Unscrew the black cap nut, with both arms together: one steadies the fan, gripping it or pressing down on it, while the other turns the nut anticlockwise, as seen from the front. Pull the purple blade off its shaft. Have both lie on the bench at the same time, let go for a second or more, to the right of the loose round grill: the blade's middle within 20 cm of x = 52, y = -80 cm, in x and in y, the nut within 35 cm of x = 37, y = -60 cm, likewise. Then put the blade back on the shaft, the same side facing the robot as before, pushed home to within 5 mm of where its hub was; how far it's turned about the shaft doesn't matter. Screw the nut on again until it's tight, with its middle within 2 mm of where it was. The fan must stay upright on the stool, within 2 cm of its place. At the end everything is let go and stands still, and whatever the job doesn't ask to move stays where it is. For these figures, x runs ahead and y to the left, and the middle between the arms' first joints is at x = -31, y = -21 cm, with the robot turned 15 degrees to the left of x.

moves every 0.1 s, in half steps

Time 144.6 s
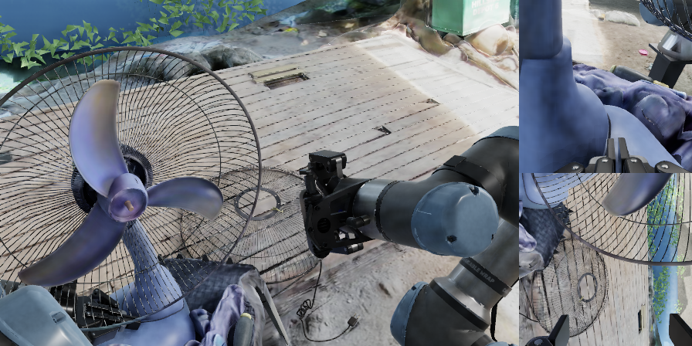C542 R519645389458559569480420557087 L442720377588547511524479405006

R488472473499496506500
R494484484
R497492492
R497496497
hold
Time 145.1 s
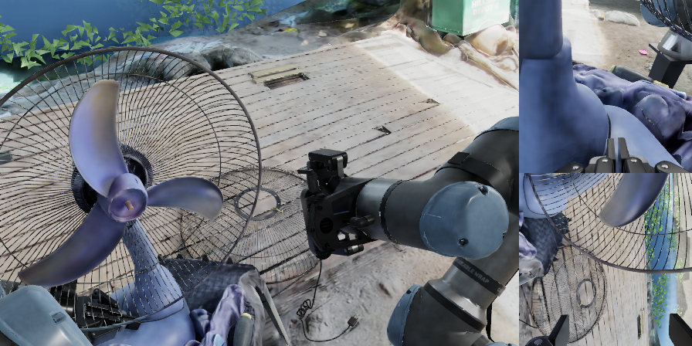C542 R518642386456559568481420557087 L442720377588547511524479405006

hold
R493496497
R472490490504498502500
R444482477509494504500
R408472466517490505500
R373464455525488507500
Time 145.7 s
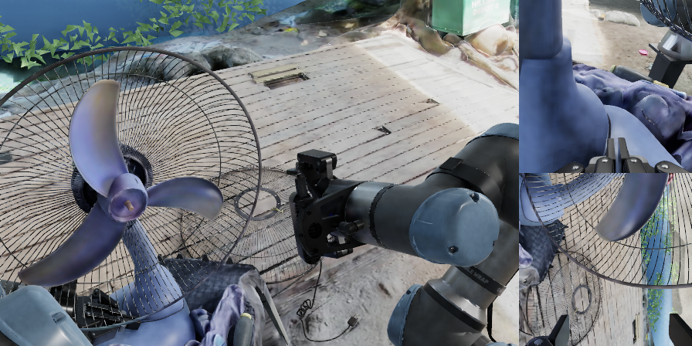C542 R512640384454556569481418554087 L442720377588547511524479405006

R344458446532486508500
R322458443539486506500
R310460444543486506500
R306464449548488506500
R310472455550492507500
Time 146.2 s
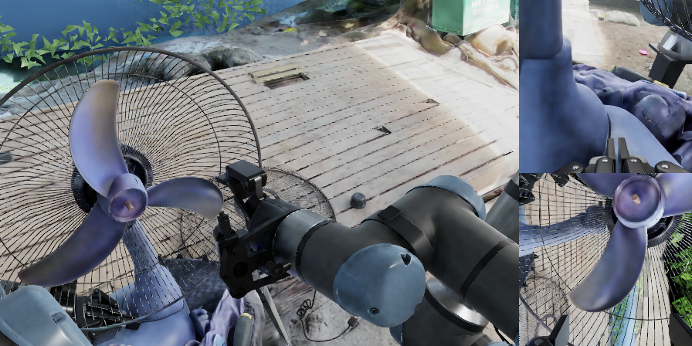C542 R485634375446539575481408535087 L442720377588547511524479405006

R323482465550496505500
R341492473549500504500
R363500483547502503500
R388506492541504501500
R414508497535506500500
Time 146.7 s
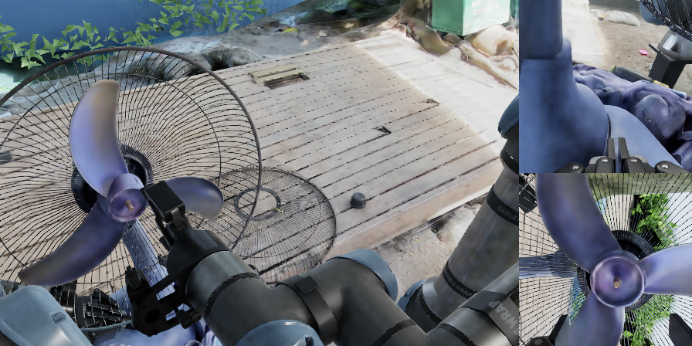C542 R462632370445519581483402511087 L442720377588547511524479405006

R440510502526506501500
R463508503517504501500
R479504502509502500500
R490502502
R497504503
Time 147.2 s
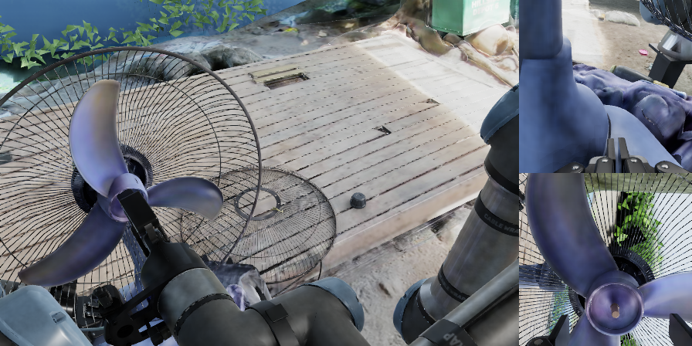C542 R456633370446512584483402503087 L442720377588547511524479405006

R500504504
R502502505
R503502503
hold
hold
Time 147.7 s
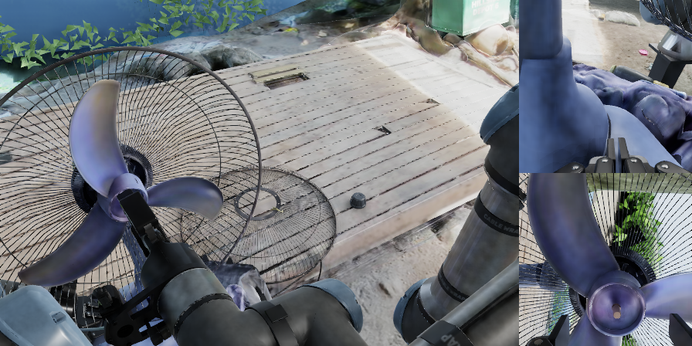C542 R456633371447512584482402502087 L442720377588547511524479405006

hold
hold
hold
hold
hold
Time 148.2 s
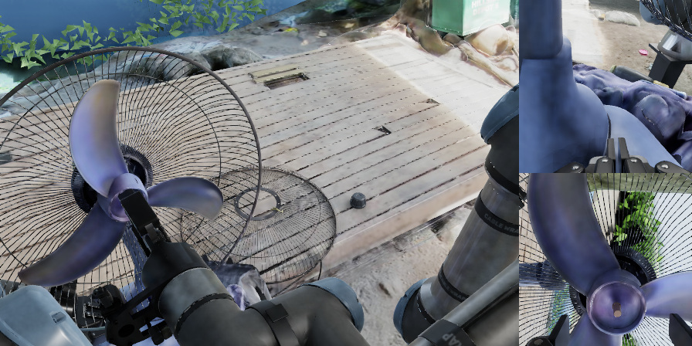C542 R456633371447512584482402502087 L442720377588547511524479405006

hold
R497500501
R494500504
R488502508
R484504512
R480506520
R478506525
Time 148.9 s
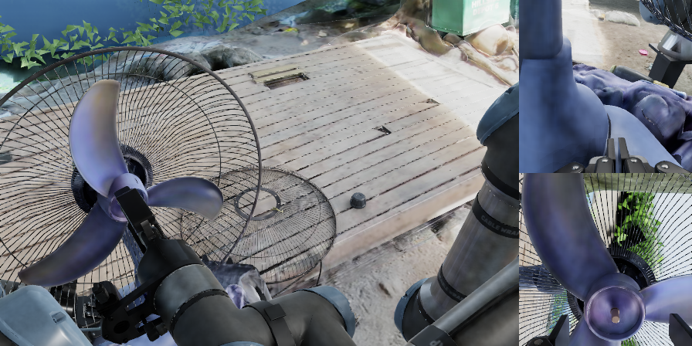C542 R454633372446512584483402503087 L442720377588547511524479405006

R478508530
R481508533
R485508535
R489508535
R492508532
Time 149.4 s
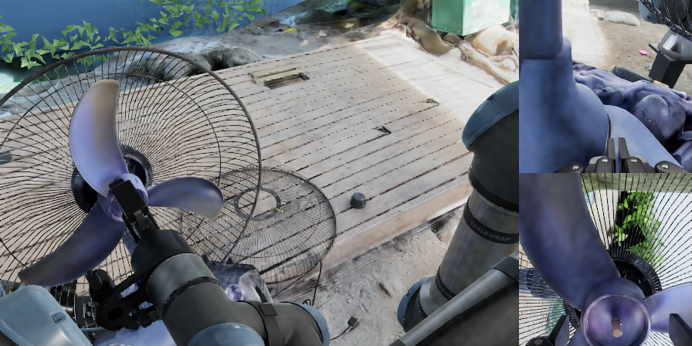C542 R451633377446512584483402503087 L442720377588547511524479405006

R496506524
R497506516
R500504511
R499504506
R500504504
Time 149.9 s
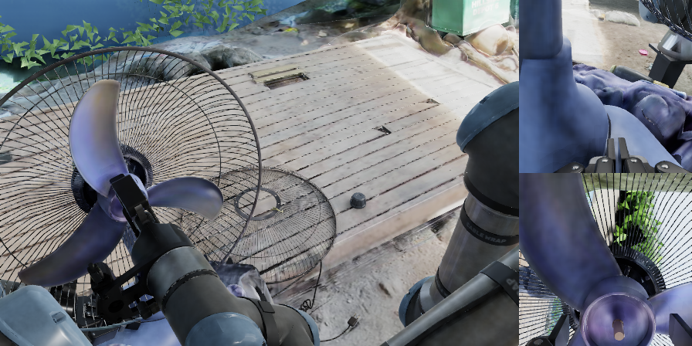C542 R451634379446512584483402503087 L442720377588547511524479405006

R499504502
hold
hold
R500500500500500500460
R500500500500500500460
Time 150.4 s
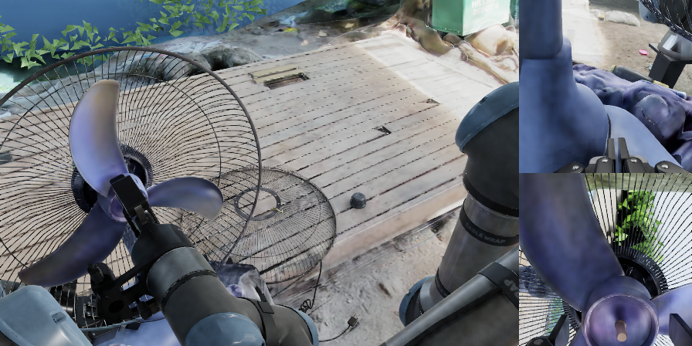C542 R451634379447512584482402502087 L442720377588547511524479405006

R500500500500500500460
hold
R500500500500500500460
R500500500500500500460
R500500500500500500460
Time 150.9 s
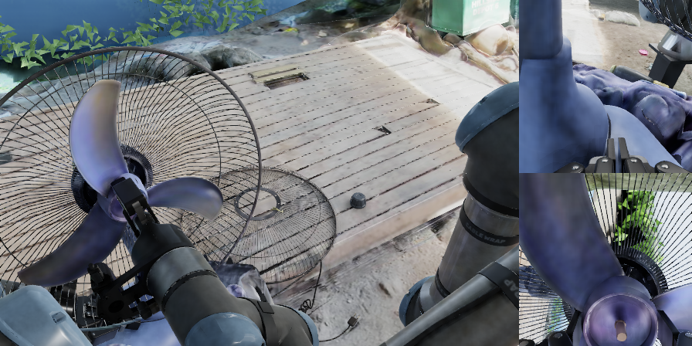C542 R451634379447512584482402502067 L442720377588547511524479405006

R500500500500500500460
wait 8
R501500498
R502500496
R504500495
R506500492
R507498490
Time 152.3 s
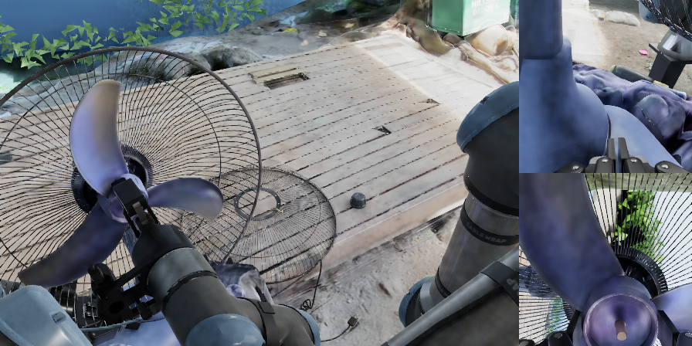C542 R451634379447512584482402502067 L442720377588547511524479405006

R508498488
R508498486
R510498483
R511496481
R513496480
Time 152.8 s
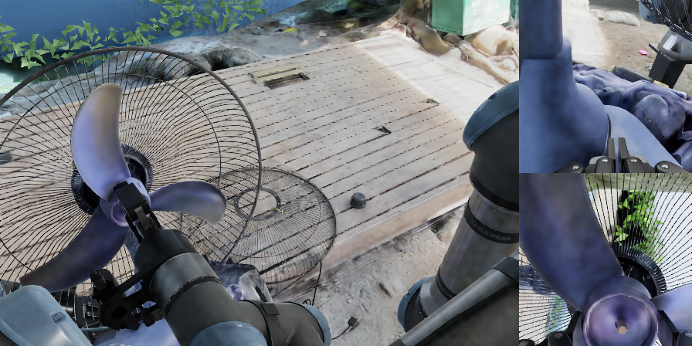C542 R452634377447512584482402502067 L442720377588547511524479405006

R513494480
R514494478
R514494478
R517494477
R518494475
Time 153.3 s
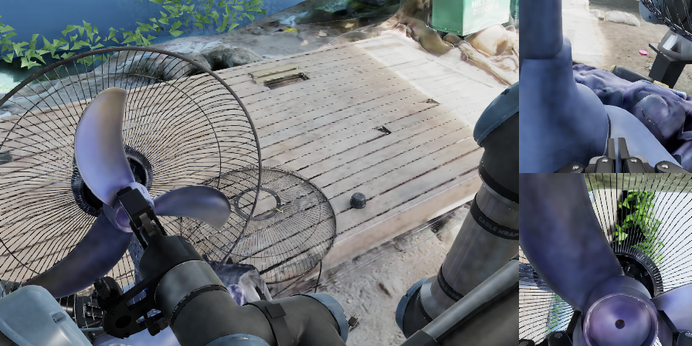C542 R455634374447512584482402502067 L442720377588547511524479405006

R517494471
R520492470
R521490468
R539470467496494505490
R556452468493490506490
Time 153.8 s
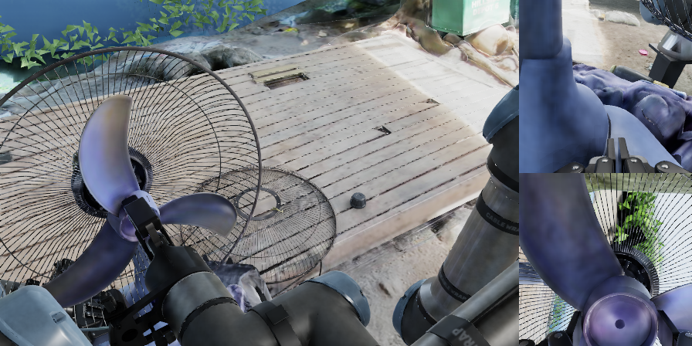C542 R458633369446512583482402503067 L442720377588547511524479405006

R586424475488482508490
R611404482483476508490
R626390501482472501490
R637384522482472496490
R606410523487478494490
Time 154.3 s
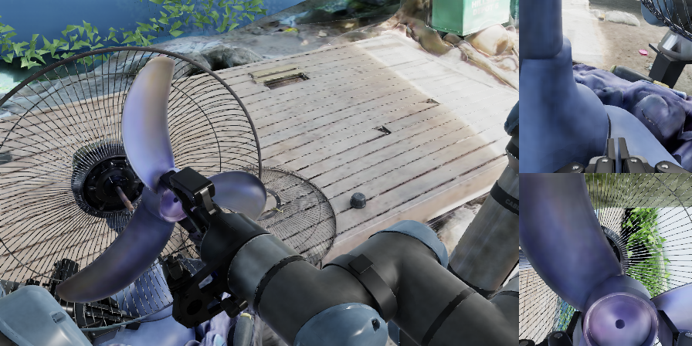C542 R474619368437517576483402508067 L442720377588547511524479405006

R603410544491482485490
R600404560494486480490
R602394580498490471490
R606384595499492462490
R583408579501494468490
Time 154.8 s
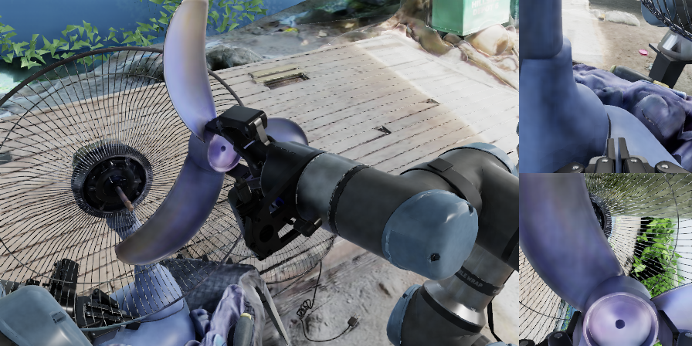C542 R487606375434526571473404510067 L442720377588547511524479405006

R581406584503496464490
R582404587506498461490
R574412579507500464490
R567422571506500468490
R546446549503500477490
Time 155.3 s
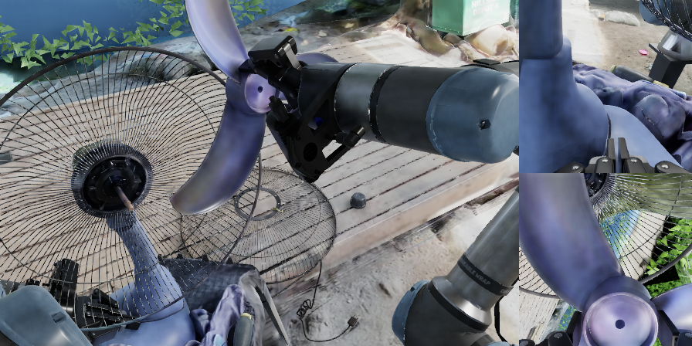C542 R500592389440537571453412507067 L442720377588547511524479405006

R528466530502500486490
R516480518501500492490
R508488508
R505494504
R502496501
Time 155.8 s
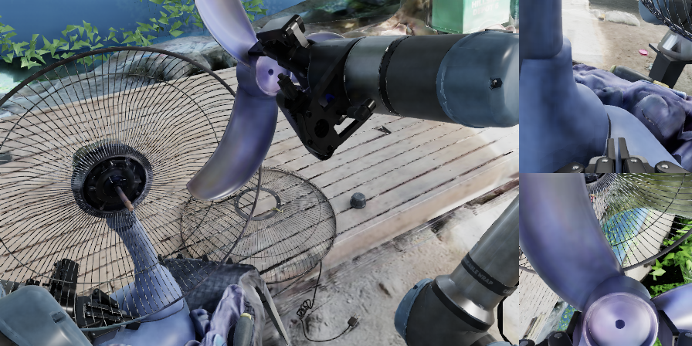C542 R503589392442540571449414506067 L442720377588547511524479405006

hold
hold
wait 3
R500500504500502500490
R504498515499504493490
R512498532498508484490
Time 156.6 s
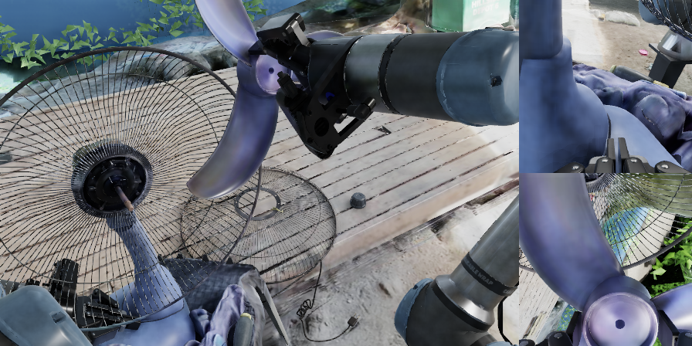C542 R503588392443540572448415506067 L442720377588547511524479405006

R524498550494512473490
R535496570493516462490
R544498588488518453490
R552498604482520446490
R560498616478522442490
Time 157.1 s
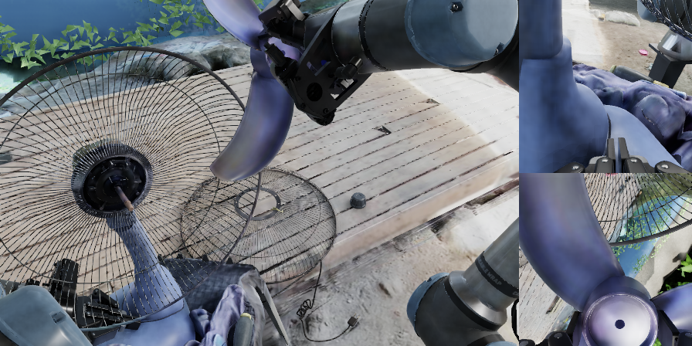C542 R508588403458553574433427515067 L442720377588547511524479405006

R568500627470520441490
R573502635464518443490
R579504642458516446490
R583504648453514453490
R588506653451510463490
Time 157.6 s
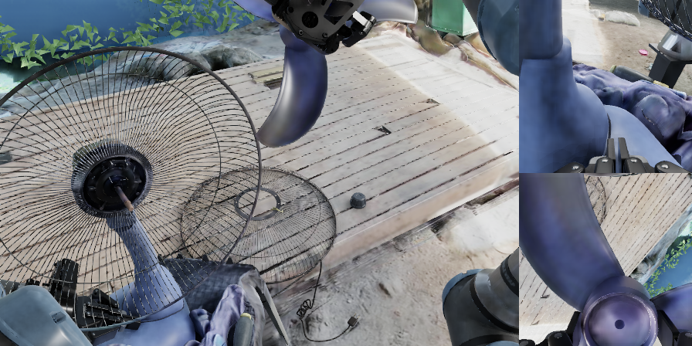C542 R519588423484575564418454533067 L442720377588547511524479405006

R593506655449508471490
R596506654452504481490
R600506649455502489490
R599506642460500496490
R595506630465500500490
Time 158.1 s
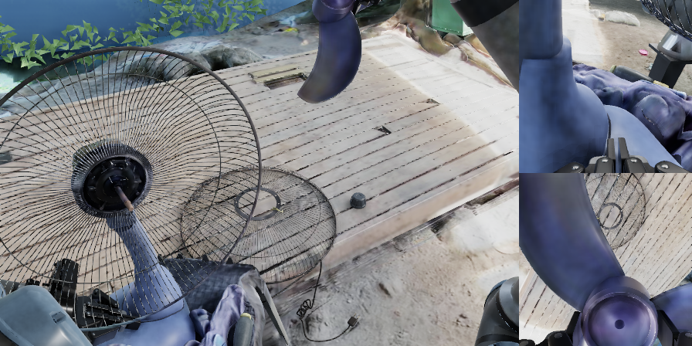C542 R533589445495589544415473544067 L442720377588547511524479405006

R589506614472498503490
R577504593478498505490
R560504568485498504490
R540502544491498505490
R524502526
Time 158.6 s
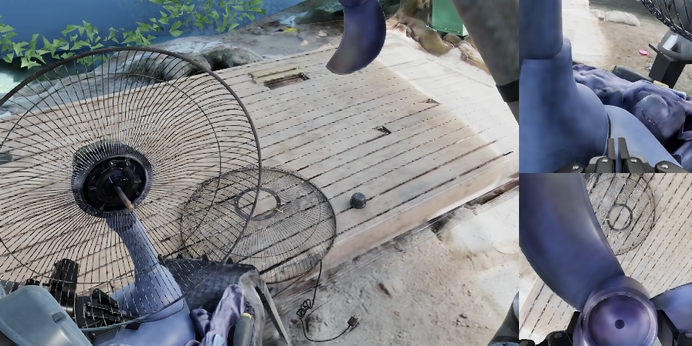C542 R543589458493594534415476547067 L442720377588547511524479405006

R512500512
R506500507
R503500503
hold
hold
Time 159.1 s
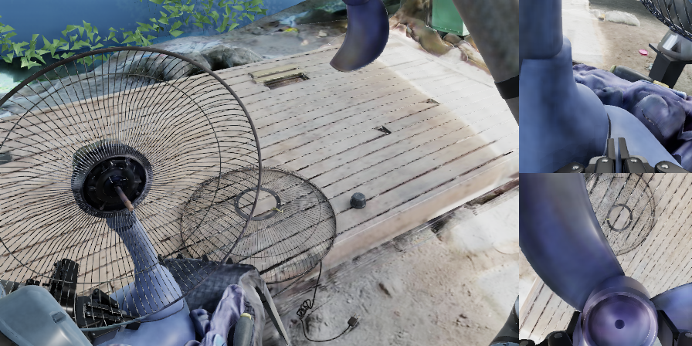C542 R544589460492594534415476546067 L442720377588547511524479405006

R497512516498502499490
R490544557495508498490
R481598621491518496490
R486666695486528496490
R489648672488526497490
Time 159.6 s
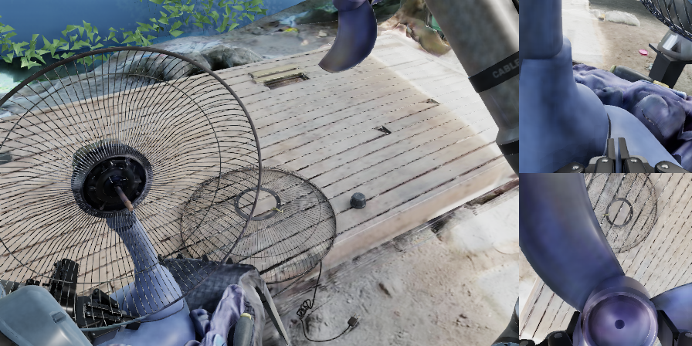C542 R542599472495595531417478552067 L442720377588547511524479405006

R509714727483534495490
R513670672486526496490
R545746724482536496490
R544696673486528496490
R537652628490520498490
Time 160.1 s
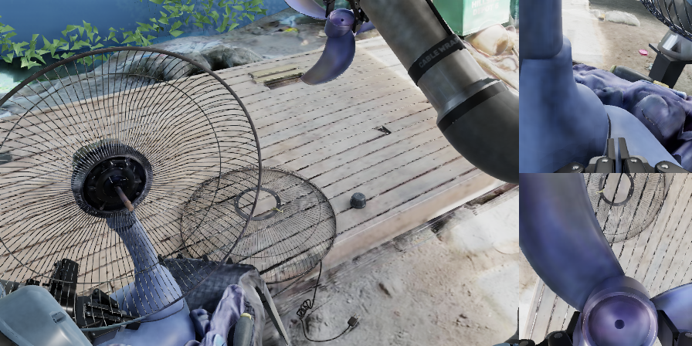C542 R545628502501597524426484566067 L442720377588547511524479405006

R576726669486530498490
R564682631487522499490
R621792685481536498490
R602738644486528498490
R582686606489522500490
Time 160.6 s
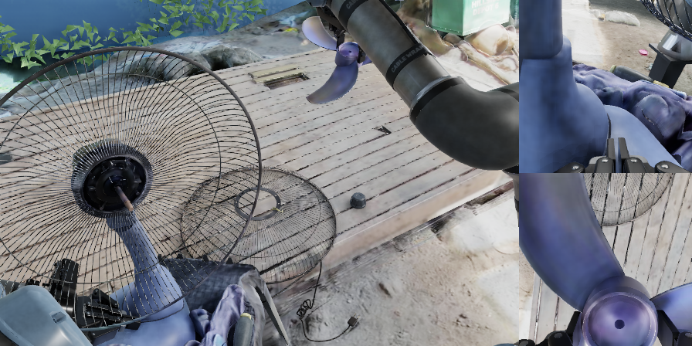C542 R557661525505598517436490576067 L442720377588547512524479405006

R634764623485530500490
R608708592487524499490
R589668570489520500490
R643752583485528500490
R615702562489522500490
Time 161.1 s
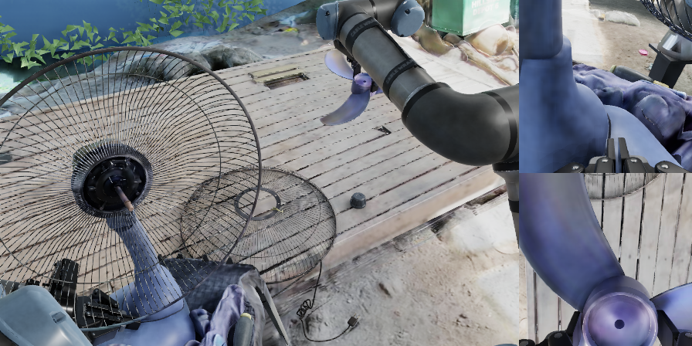C542 R574692539506599510446495584067 L442720377588547512524479405006

R677796570484534502490
R643738548487526501490
R609680531489520500490
R642726521487524501490
R608672513491518500490
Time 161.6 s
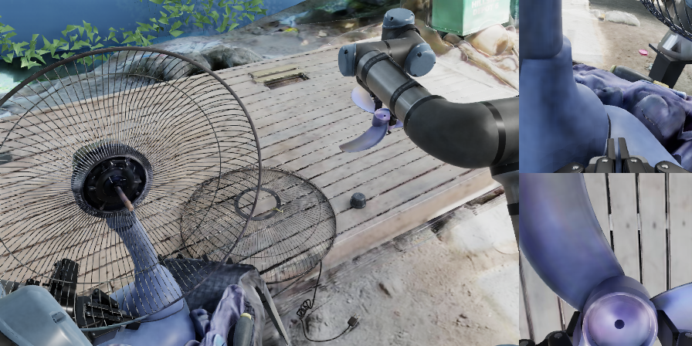C542 R594726547507600503457500590067 L442720377588547512524479405006

R644726505488524501490
R612676499490520502490
R620688490490522502490
R601658486490518502490
R573616489493512501490
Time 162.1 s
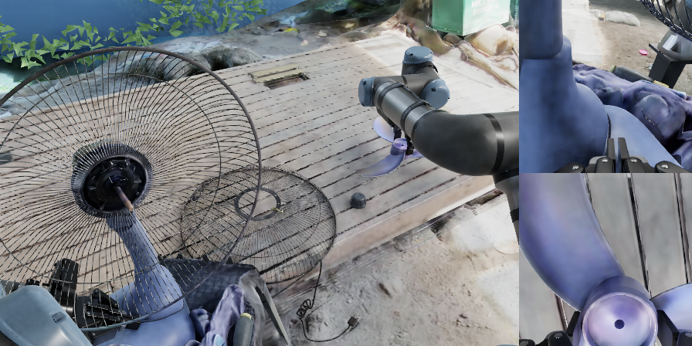C542 R612753547506600497467505594067 L442720377588547512524479405006

R548576491496508500490
R525542493
R511522496
R503512497
R501506498
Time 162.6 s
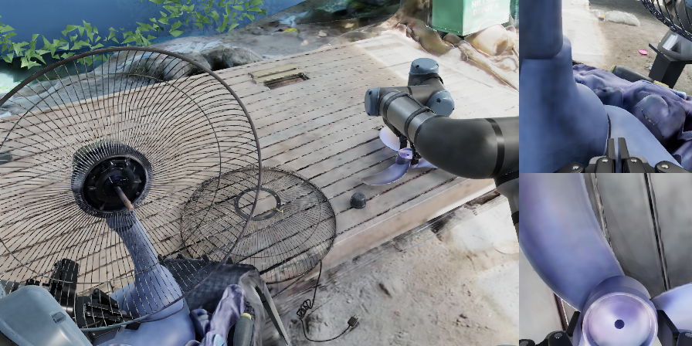C542 R617760546505600496469506595067 L442720377588547512524479405006

R501504498
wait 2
R498500499
R498502499
R498504499
R498506499
R499504502
R499504502
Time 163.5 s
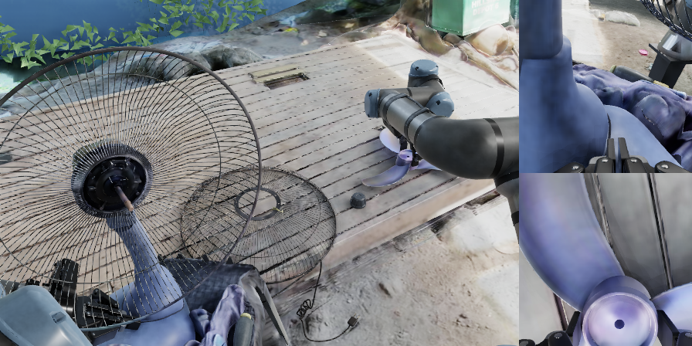C542 R617762546505600495470506595067 L442720377588547512524479405006

R499504502
R499504502
hold
R499502502
R499502502
R499504502
R498504499
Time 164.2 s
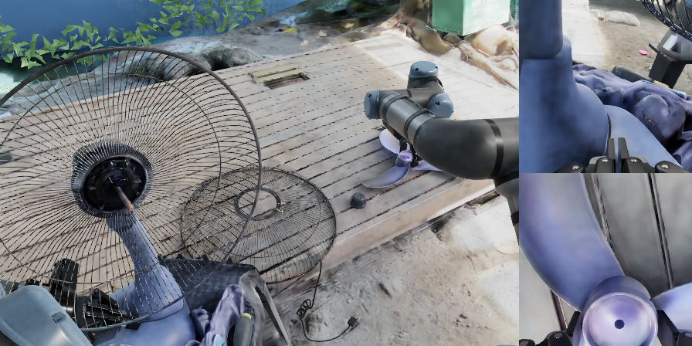C542 R617763546505600495470506595067 L442720377588547512524479405006

R498504499
R498504499
R498506499
R498506499
R500506500
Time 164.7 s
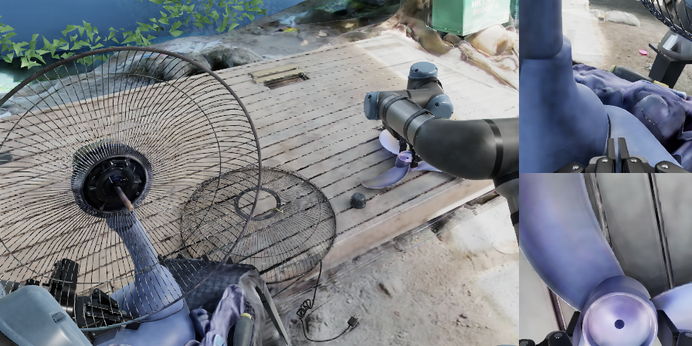C542 R617763546505600496470506595067 L442720377588547512524479405006

R500506500
R500500500
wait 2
R501496498
R501494498
R501494498
R501494498500500500520
R501494498500500500520
R501494498500500500520
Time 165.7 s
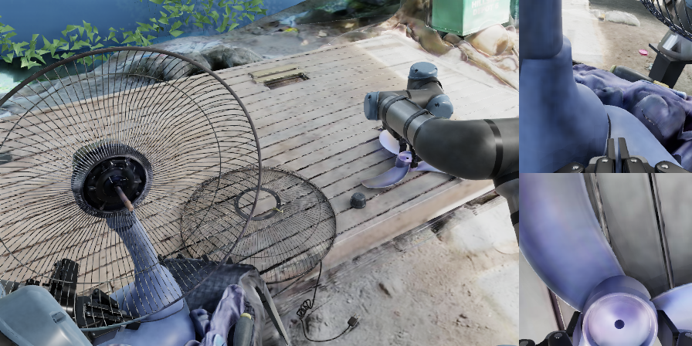C542 R617763546505600496470506595068 L442720377588547512524479405006

R501494498500500500520
R500494500500500500517
R500494500
hold
hold
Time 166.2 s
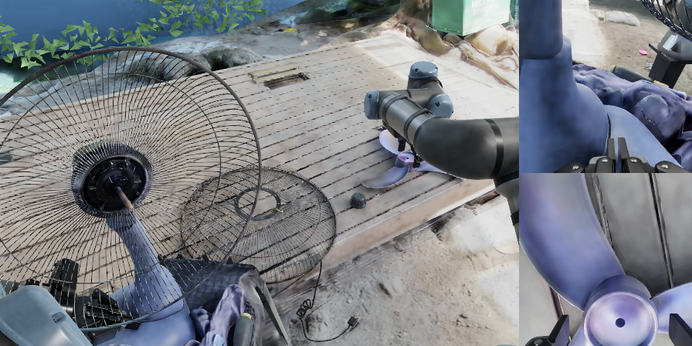C542 R617763546505600495470506595087 L442720377588547512524479405006

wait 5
R499494502
R499486502
R499470502
R498456504
R498452504
R497454503
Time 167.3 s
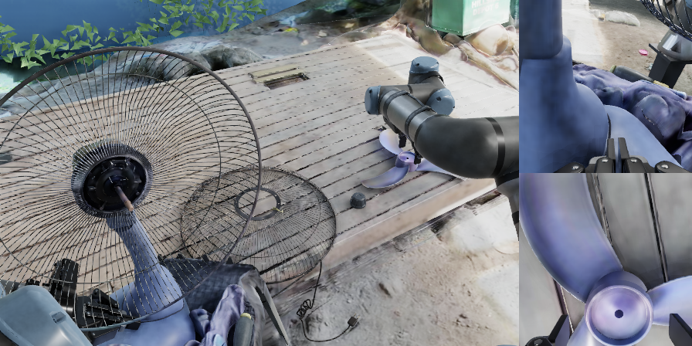C542 R617758546505600495470506595087 L442720377588547512524479405006

R497466501
R497476501
R497486501
R499492502
R499496502
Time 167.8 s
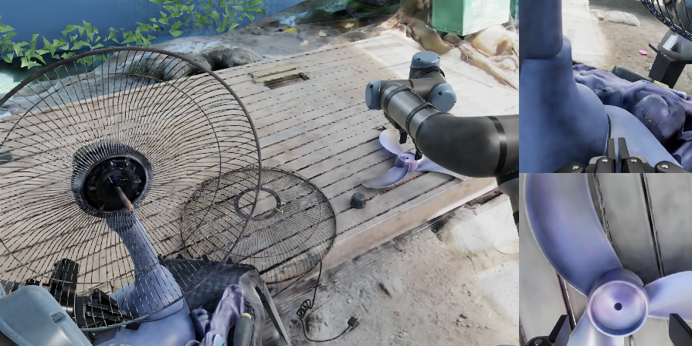C542 R617755546505600495470506595087 L442720377588547512524479405006

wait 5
R501518498
R501550498500500504500
R502568496
R501566494
R502552495
